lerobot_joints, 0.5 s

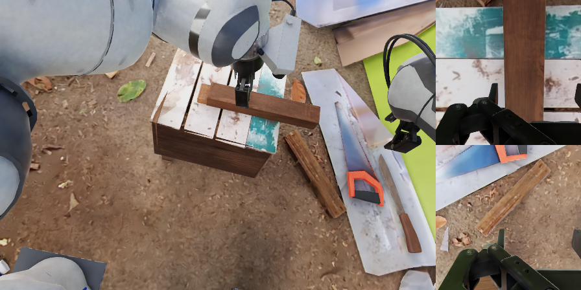R joints -28 1 13 -126 -13 127 -95, 503 -435 136, -5 -17 -98, -100 7 4, 76. L joints 12 24 -42 -112 -2 135 -115, 538 -76 93, -7 -30 -95, -100 5 6, 85. Camera 148 45 732, 34 -11 -93, 19 -97 18
{"right_j1.pos": -27.7, "right_j2.pos": 0.9, "right_j3.pos": 12.9, "right_j4.pos": -125.8, "right_j5.pos": -12.7, "right_j6.pos": 126.8, "right_j7.pos": -94.8, "right_grip.pos": 87, "left_j1.pos": 12.3, "left_j2.pos": 23.9, "left_j3.pos": -41.9, "left_j4.pos": -111.7, "left_j5.pos": -1.8, "left_j6.pos": 134.8, "left_j7.pos": -114.5, "left_grip.pos": 96}

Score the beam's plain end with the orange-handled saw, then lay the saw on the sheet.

{"right_j1.pos": -31.3, "right_j2.pos": 2.8, "right_j3.pos": 8.7, "right_j4.pos": -126.5, "right_j5.pos": -14.8, "right_j6.pos": 131.3, "right_j7.pos": -101.9, "right_grip.pos": 86, "left_j1.pos": 5.6, "left_j2.pos": 30.2, "left_j3.pos": -36.8, "left_j4.pos": -110.7, "left_j5.pos": 3.4, "left_j6.pos": 140.9, "left_j7.pos": -119.3, "left_grip.pos": 97}
